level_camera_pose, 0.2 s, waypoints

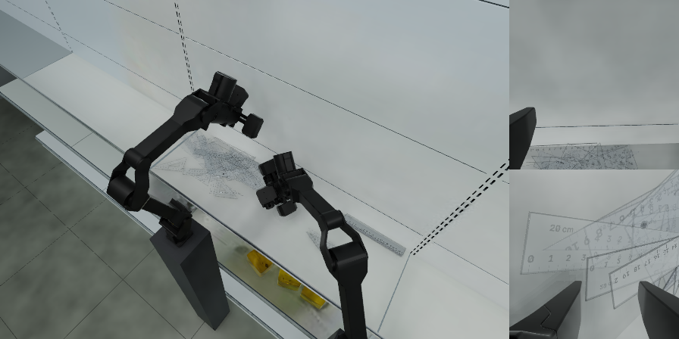R 60 907 599, -30 81 51, -41 -59 70, 31. L -25 679 711, 48 65 59, 78 -1 -63, 86. Camera 949, 0 80 60, 100 0 0
R515727400470581551459441570031 L494670428548565559578499437086

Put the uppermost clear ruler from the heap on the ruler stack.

R514728401470581550459442570032
